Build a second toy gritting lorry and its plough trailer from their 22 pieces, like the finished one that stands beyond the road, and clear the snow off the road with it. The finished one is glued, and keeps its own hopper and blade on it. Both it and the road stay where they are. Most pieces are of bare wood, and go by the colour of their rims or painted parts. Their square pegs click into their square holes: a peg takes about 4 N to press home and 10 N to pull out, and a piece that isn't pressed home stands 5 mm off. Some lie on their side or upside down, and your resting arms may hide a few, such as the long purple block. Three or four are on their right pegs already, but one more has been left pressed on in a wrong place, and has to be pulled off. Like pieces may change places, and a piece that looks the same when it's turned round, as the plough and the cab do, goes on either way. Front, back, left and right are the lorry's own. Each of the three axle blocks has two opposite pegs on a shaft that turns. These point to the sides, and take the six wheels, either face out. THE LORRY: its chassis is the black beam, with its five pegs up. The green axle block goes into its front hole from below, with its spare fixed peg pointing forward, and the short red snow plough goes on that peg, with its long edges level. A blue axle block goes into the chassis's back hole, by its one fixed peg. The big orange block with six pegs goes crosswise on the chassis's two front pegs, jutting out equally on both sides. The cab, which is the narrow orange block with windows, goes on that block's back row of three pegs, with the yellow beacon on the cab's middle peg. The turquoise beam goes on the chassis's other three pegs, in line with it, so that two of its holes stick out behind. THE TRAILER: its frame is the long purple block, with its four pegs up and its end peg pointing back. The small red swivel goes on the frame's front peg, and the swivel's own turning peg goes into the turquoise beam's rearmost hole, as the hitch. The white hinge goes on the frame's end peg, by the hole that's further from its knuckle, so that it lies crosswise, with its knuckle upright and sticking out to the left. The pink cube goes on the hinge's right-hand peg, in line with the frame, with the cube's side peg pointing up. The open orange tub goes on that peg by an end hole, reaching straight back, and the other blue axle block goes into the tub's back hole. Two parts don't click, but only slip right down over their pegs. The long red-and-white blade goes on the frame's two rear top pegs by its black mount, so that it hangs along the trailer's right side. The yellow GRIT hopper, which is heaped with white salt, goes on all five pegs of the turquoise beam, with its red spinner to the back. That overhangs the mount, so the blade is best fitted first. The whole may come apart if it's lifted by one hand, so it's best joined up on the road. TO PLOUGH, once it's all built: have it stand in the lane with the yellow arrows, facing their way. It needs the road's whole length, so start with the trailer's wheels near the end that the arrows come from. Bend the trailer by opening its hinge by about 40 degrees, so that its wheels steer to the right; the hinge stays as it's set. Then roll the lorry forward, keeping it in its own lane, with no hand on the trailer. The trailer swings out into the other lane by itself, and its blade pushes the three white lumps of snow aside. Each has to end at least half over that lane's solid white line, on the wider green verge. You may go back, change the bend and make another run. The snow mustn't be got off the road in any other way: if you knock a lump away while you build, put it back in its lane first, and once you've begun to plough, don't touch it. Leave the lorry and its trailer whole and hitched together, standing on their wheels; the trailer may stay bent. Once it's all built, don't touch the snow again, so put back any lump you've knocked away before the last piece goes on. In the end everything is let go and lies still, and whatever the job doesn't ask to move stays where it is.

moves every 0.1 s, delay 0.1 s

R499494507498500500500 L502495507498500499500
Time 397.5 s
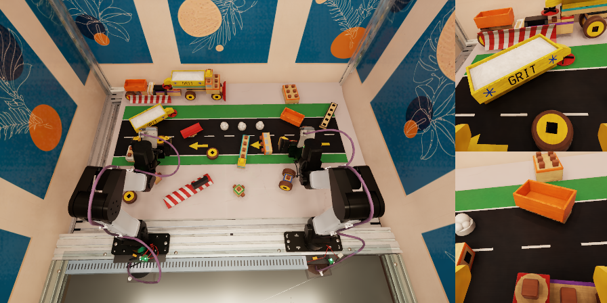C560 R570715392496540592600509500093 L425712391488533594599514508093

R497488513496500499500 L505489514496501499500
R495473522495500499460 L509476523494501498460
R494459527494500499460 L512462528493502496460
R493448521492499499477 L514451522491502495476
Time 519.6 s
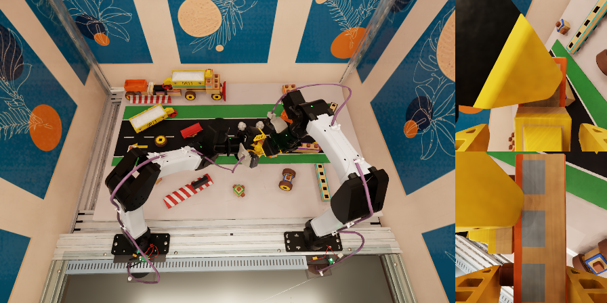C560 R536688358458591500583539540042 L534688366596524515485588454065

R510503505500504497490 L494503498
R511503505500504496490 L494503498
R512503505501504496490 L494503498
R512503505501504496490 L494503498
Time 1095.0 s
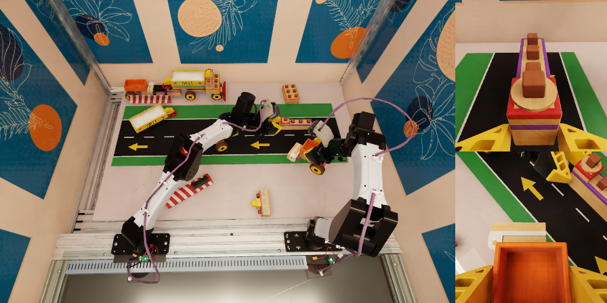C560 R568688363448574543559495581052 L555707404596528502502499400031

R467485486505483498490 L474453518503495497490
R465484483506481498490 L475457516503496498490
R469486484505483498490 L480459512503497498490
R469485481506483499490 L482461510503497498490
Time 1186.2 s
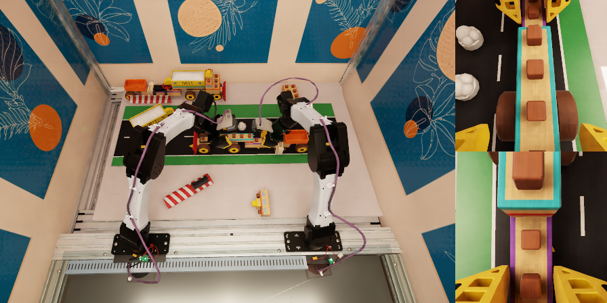C560 R537723393450587498499501600031 L505715393572569501499503400064

L493512496497498505500
L492512496497498506500
L485506495497498506500
L479499495497498506500
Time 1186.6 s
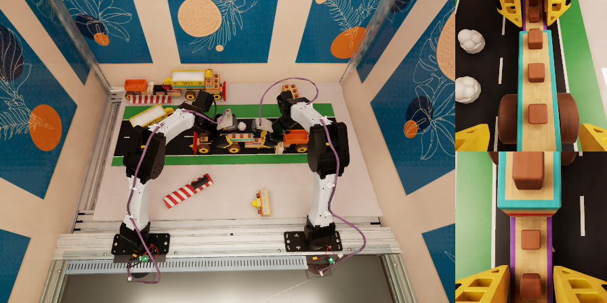C560 R537723393450587498499501600031 L505715393573569501499503400064

L469489494496498506500
L460478493496498506500
L463480493496498506500
L466474493497499506500
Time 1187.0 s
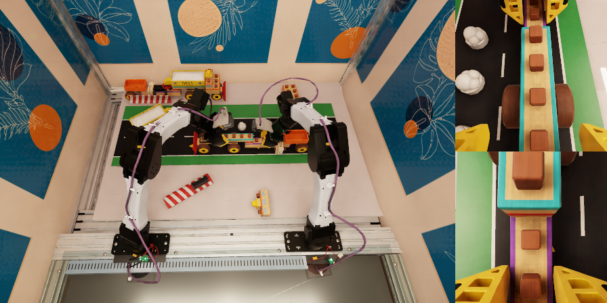C560 R537723393450587498499501600031 L498710394573568502500503400064

L470471491497500506500
L472468490497500506500
L473467490496500506500
R504501499501500499490 L477473489496500507500
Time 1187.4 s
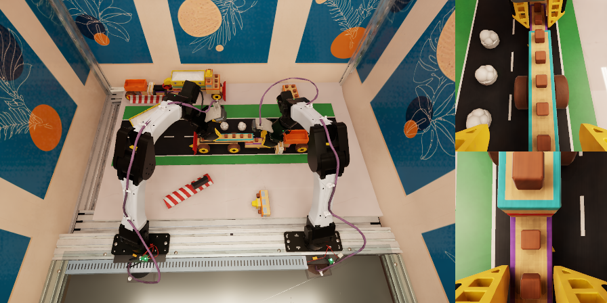C560 R537723393450587498499501600031 L494700395573568503500505400064

R507501500501500498490 L480481487495500507500
R513501500 L482492486494500507500
R517500500 L483496487494499507500
R526500501 L484497490495499506500
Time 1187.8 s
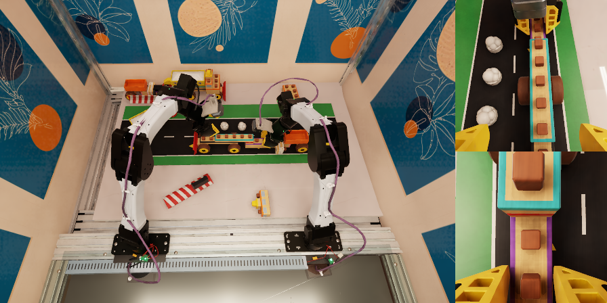C560 R538724393450587498499501600031 L492696394573568502499504400064

R533500502 L485497491496498506500
R535500501 L486497492497499506500
R535500501 L486497493497498506500
R533500501500497499490 L487497493497498506500
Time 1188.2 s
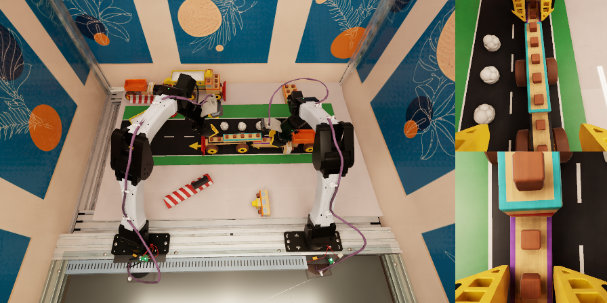C560 R548724394451587500501501600031 L492696394573569501498503400064

R532500501500497499490 L487497493497498506500
R532500501500496499490 L487497493497498506500
R532501502500496499490 L487497493497498506500
R522501501500496499490 L487497493497498506500
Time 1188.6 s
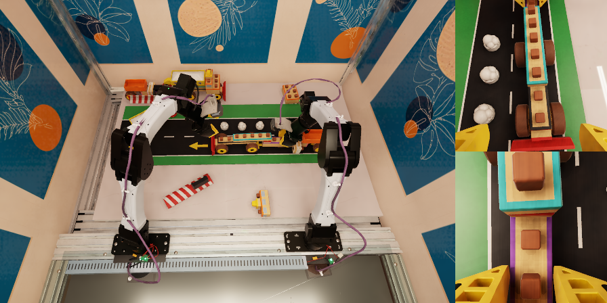C560 R558724394451587499501501600031 L492696394573569501498503400064

R520501501501496499490 L487497493497498506500
R519500501501496499490 L488498494497498505500
R519500501500497499490 L489501495498499505500
R517501502 L492505497498499505500
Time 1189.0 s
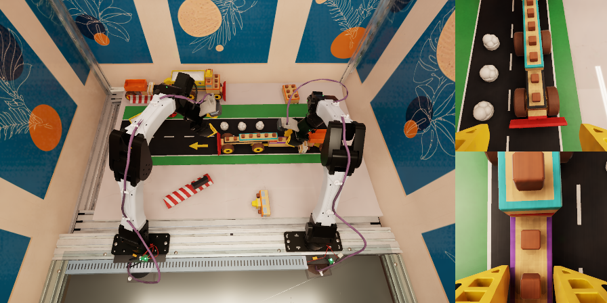C560 R564724394450587499500501600031 L490693393572569501499502400064

R515501501 L494507497498499505500
R512501501500497499490 L495506498498499505500
R512501501500497499490 L495506498499500504500
R513500501500497499490 L495506498499500504500
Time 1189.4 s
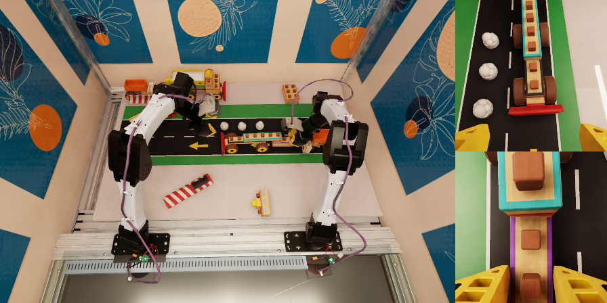C560 R567724394450587499500501600031 L490693392572570501499502400064

R511501501 L495507498498500504500
R511500501 L495507498498499504500
R511501501 L495507498498499504500
R510501501 L495508499498499504500
